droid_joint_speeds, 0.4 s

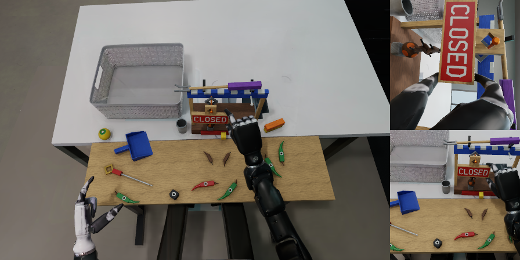R joints -24 -7 15 9 -76 1 -31, 533 -96 181, 88 44 -18, 18 3 98, 43, tips 2 84 169, 2 144 186, -10 96 122, -27 101 119, -48 106 117. L joints 18 17 9 -26 -1 -12 6, 320 257 169, 66 -75 7, 63 60 49, 95, tips -7 73 166, -6 181 169, 7 109 114, 24 112 115, 42 111 114. Camera 146 -12 862, 45 2 -89, -4 -100 -4

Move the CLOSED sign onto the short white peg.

[0.21, -0.17, -0.05, -0.35, 0.10, -0.05, 0.11, 1.00, 0.000, 0.000, 0.000, 0.000, 0.000, 0.000, 0.000, 0.000, 0.000, 0.000, 0.000, 0.000, 0.000, 0.000, 0.000, 0.00, 0.00, 0.00, 0.00, 0.00, 0.00, 0.00, 0.00, 0.000, 0.000, 0.000, 0.000, 0.000, 0.000, 0.000, 0.000, 0.000, 0.000, 0.000, 0.000, 0.000, 0.000, 0.000]
